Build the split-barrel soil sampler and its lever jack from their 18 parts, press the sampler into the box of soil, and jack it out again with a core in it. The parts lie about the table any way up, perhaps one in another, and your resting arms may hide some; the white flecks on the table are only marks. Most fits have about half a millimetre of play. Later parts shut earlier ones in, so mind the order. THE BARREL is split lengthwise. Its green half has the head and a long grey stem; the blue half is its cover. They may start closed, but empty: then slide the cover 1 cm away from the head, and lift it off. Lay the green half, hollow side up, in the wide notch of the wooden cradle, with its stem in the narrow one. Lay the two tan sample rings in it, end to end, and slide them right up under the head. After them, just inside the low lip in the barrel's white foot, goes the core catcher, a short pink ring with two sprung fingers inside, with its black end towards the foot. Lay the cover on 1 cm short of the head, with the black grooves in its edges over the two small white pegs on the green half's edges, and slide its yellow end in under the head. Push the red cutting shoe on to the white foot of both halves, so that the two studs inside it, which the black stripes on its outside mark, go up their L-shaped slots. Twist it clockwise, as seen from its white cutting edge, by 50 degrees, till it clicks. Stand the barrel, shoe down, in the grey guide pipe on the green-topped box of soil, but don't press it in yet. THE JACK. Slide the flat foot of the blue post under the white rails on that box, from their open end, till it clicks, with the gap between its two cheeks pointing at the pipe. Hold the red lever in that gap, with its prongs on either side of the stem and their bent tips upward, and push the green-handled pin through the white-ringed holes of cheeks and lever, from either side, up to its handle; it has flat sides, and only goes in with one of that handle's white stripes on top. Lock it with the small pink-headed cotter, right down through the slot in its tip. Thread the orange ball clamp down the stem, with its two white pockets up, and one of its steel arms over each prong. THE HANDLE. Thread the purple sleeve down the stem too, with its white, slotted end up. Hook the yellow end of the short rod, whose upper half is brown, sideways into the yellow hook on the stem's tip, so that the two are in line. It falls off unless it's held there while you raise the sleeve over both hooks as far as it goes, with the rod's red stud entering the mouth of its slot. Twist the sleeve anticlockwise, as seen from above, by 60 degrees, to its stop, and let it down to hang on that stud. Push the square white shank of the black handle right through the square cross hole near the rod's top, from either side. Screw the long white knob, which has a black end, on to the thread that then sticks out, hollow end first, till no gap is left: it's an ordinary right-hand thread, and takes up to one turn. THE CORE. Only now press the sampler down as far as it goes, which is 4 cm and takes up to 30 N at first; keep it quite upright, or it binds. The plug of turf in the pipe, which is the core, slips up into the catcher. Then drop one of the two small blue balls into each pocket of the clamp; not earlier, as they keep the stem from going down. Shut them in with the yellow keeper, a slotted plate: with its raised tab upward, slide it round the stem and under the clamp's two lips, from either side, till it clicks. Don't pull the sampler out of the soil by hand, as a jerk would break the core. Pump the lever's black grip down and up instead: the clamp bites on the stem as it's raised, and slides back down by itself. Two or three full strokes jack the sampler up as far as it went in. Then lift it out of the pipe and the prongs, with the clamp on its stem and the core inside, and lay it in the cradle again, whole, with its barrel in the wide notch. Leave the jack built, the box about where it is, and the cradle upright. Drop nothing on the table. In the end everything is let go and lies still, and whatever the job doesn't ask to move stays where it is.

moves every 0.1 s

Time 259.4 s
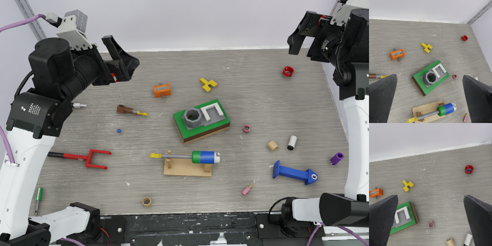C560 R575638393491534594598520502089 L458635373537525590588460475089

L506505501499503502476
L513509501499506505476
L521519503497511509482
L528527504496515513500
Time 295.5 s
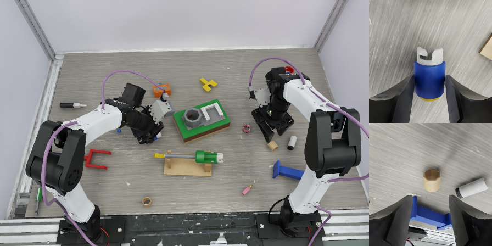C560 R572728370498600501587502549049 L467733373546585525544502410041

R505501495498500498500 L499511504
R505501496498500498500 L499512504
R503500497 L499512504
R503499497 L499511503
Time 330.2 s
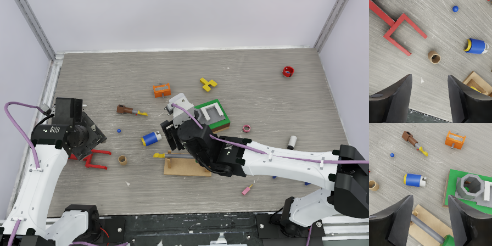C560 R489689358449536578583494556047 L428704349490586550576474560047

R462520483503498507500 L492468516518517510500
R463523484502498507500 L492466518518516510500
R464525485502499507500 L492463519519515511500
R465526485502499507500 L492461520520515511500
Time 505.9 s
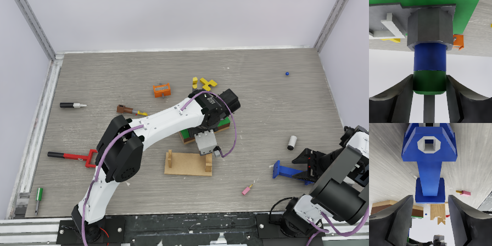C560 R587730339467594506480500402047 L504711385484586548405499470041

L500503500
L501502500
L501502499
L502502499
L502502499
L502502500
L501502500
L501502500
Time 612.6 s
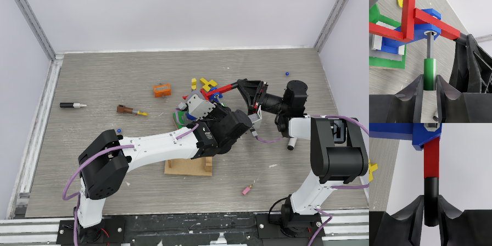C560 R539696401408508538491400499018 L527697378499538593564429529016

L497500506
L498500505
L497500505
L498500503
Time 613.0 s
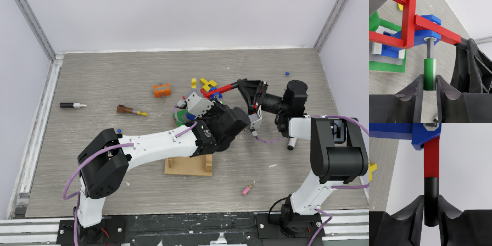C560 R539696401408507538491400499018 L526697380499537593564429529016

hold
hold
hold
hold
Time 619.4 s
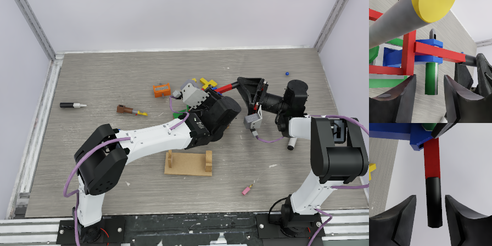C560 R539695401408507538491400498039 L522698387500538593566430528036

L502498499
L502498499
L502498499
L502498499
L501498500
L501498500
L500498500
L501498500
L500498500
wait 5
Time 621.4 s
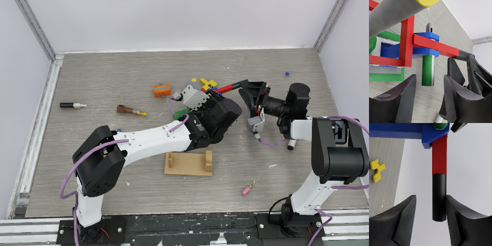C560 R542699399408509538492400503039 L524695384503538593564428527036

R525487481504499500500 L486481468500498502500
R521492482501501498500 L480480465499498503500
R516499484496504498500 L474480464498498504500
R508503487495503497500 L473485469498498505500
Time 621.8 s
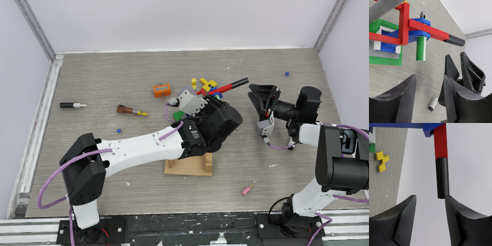C560 R548698395409510541491401505039 L522687373506537593562426526036

R498510487490504496500 L465485477496499505500
R492517489486506495500 L458488483494500505500
R490516490487506495500 L461495489493501506500
R486519487486505494500 L459501497492502505500
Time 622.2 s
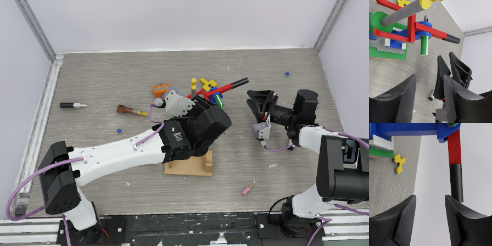C560 R547703392412519543488403519039 L514679367508539592561426527036

R486521486485505493500 L456509508490502505500
R488519487487505494500 L458517512490502507500
R488519484487504492500 L463525517489505507500
R490521481486505492500 L471530518489507505500
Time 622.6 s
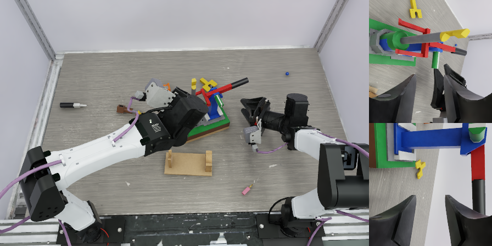C560 R543709388415530543483407531039 L503679371507545589560427532036

R491519482487504492500 L476532518490508505500
R492521478486504491500 L479532522491509502500
R493523476485504489500 L483528523493510500500
R495520477487504490500 L487522520495510498500
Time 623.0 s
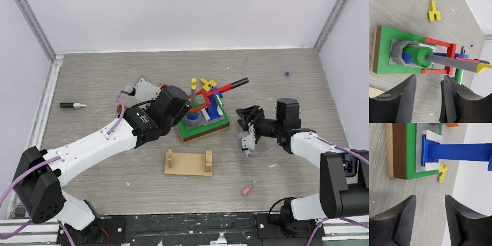C560 R540717381420546539474415546039 L493691378510556582562432539036

R496522472486503488500 L486517519497508498500
R499524469485504486500 L487513517499508499500
R500518475489503489500 L491507512500506499500
R502519471488502487500 L491505511501505500500
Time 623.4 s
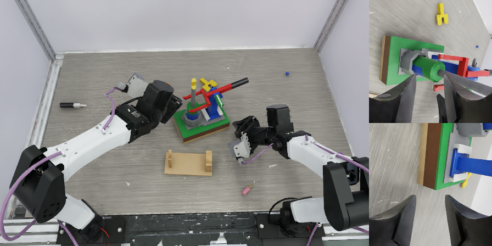C560 R539724373427560534465426557039 L488696383514558580562432539036

R504521468488502486500 L493502509502504500500
R503515474490502488500 L495501507502503501500
R504515469490501487500 L495501505
R507515467489501485500 L497499503
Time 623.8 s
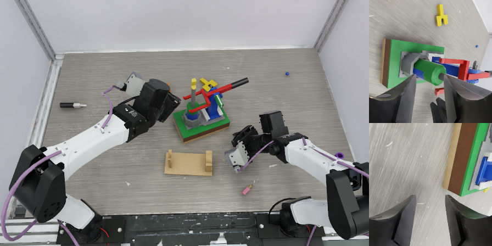C560 R539730365437572527456437564039 L487696384515558580562431538036

R507512462488500482500 L498499503
R507510460488500480500 L498500502
R511507459488500479500 L497500502
R513504460489500478500 L497500502
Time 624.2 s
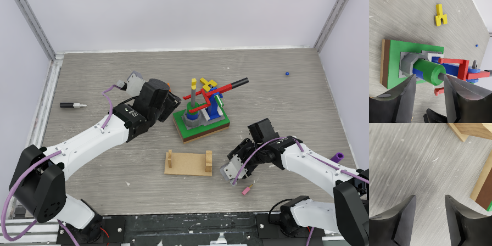C560 R541735352452586516443456569039 L487696384516558580563431537036

R514498461490500478500 L497500502
R513493461491500478500
R510485461492500477500
R508480460493501477500
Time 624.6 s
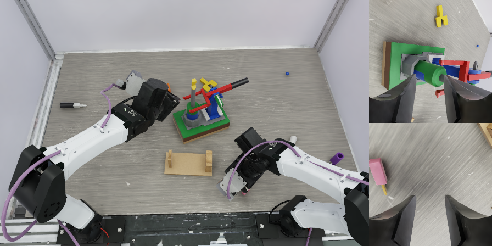C560 R543734339472596505432476569039 L486696385516557580564432536036

R503475460494502479500
R502474463495503481500
R502477468496505484500
R503481475497506487500
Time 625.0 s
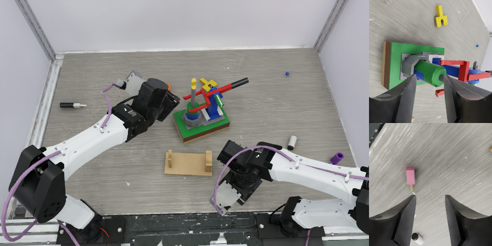C560 R541728328488599501427490568039 L486696385516557580564432536036

R507490480498506489500
R508496484499504491500
R508500487499503493500
R506501490499502494500
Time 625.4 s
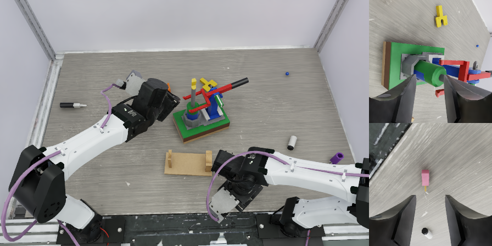C560 R542728323496600500429497570039 L486696385516557580564432536036

R505502491499501495500
R505502493499501496500
R505504495500500497500
R505506498
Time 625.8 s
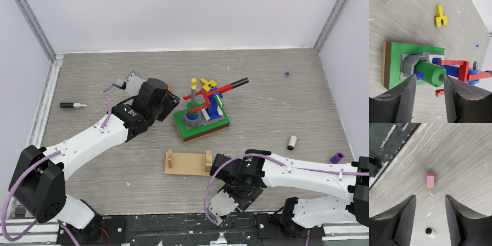C560 R543729322499600499430500571039 L486696385516557580564432536036

R505507500
R501505501
R499502501
R498500501
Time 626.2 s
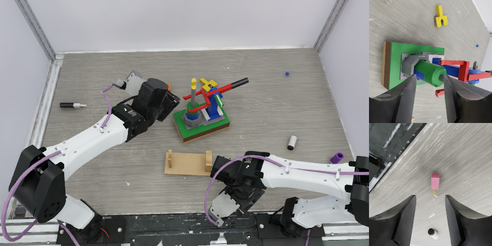C560 R545731321501600499430502571039 L486696385516557580564432536036

R499499501
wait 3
R499505502500500500500
R500510504
R500516505500501501500
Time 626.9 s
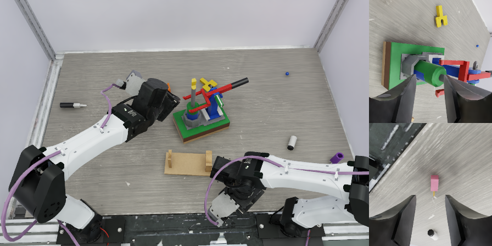C560 R545732321502600499430502571039 L486696385516557580564432536036

R500517505
R498514506
R497511506
R497510505
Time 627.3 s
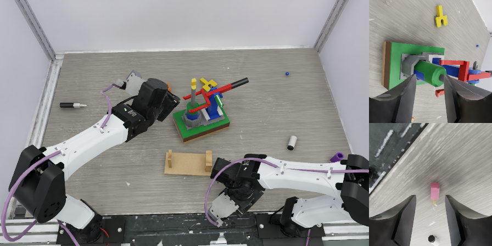C560 R545737322501600499431502572039 L486696385516557580564432536036

R498510504
R499509504
R499509504
R500509504
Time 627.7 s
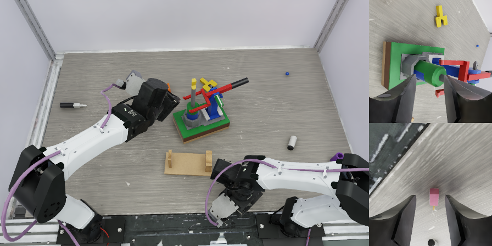C560 R545739322501600499430501572039 L486696385516557580564432536036

R499507504
R499504503
R498502503
R499501503
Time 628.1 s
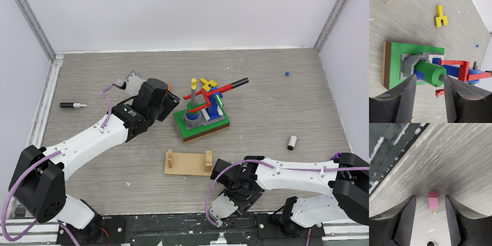C560 R545741323501600500430501572039 L486696385516557580564432536036

R500501502
hold
R500501501500499500466
R500500501500500500466
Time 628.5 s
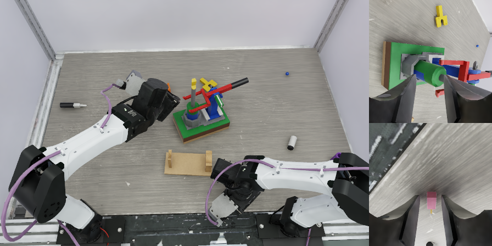C560 R545741323500600500430501572030 L486696385516557580564432536036

R500500500500500500476
R500500500500500500495
R500500500500500500495
R500500500500500500495
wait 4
R497494501
R493487503501499502490
R492481503
R492476503
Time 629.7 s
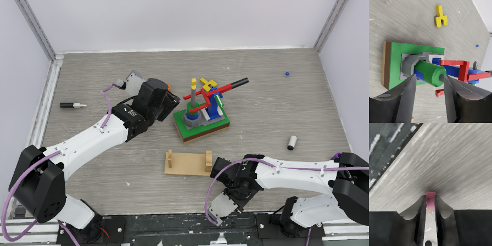C560 R544739324500600500430500571011 L486696385516557580564432536036

R495469502502501503490
R499464500502502502490
R505457496504505504490
R509453493505508505490
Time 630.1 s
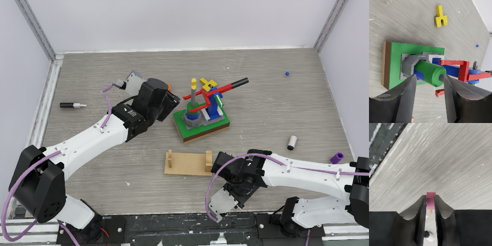C560 R543730324495600503431495572011 L486696385516557580564432536036

R512453493506513508490
R512455494506516509490
R505464500506520511490
R498471506506522512490
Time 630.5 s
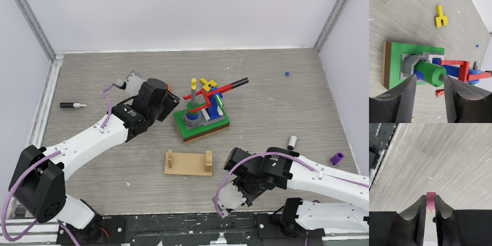C560 R546719324486599510442484580012 L486696385516557580564432536036

R490476512507523514490
R484477517507523516490
R479476523509523519490
R474474527510524522490
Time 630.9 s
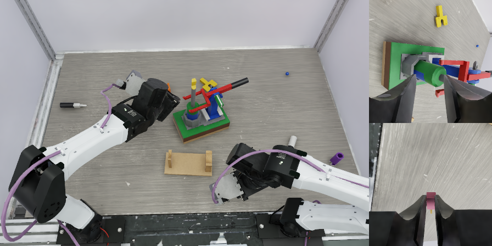C560 R544715327479596517460476588012 L486696385516557580564432536036

R471472530511523523490
R470471532511523524490
R469469535511523525490
R469468537511523526490
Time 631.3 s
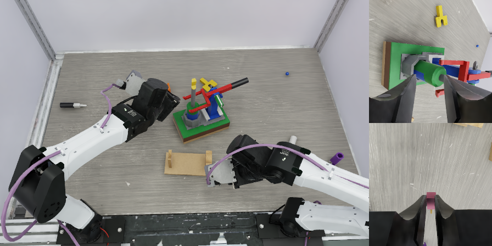C560 R539711334469591529483465592012 L486696385516557580564432536036

R469465538511522526490
R469464539511522526490
R470462540511522527490
R471461540512522527490
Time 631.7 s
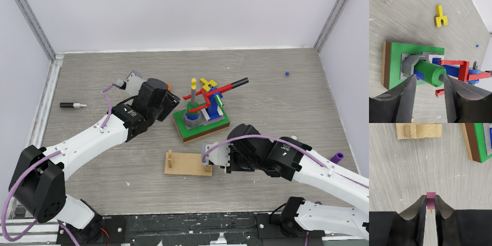C560 R534706342461583540507459591012 L486696385516557580564432536036

R474458541512521528490
R474455541513521528490
R476452542513521529490
R477449542513520529490
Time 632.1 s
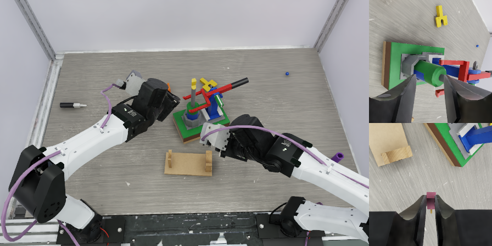C560 R530701351455572553531457585012 L486696385516557580564432536036

R480448543513520530490
R482445543514520530490
R484444542514519531490
R484442541514518531490
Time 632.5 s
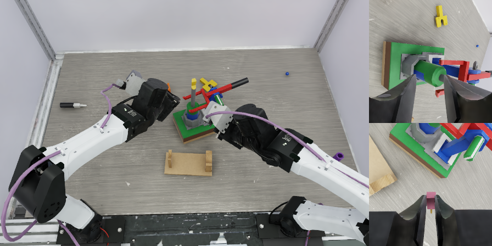C560 R527694359453561564550459576012 L486696385516557580564432536036

R486440542515518532490
R487439542515518532490
R489438543516517532490
R490437543516517532490
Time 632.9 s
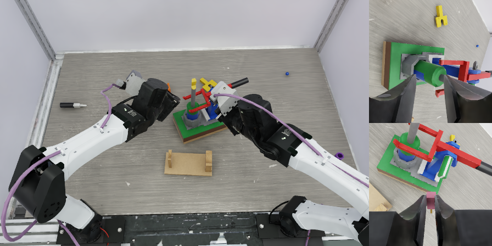C560 R525686370453546576571468563012 L486696385516557580564432536036

R491439545517516533490
R491441545517515533490
R490448547517514532490
R489454549516512531490
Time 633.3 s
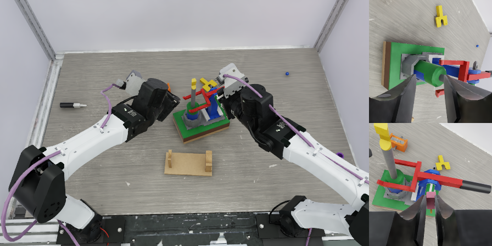C560 R524680382457531585584480550012 L486696385516557580564432536036

R487464549516510528490
R487470545515508525490
R488470534514505521490
R490474525514504519490
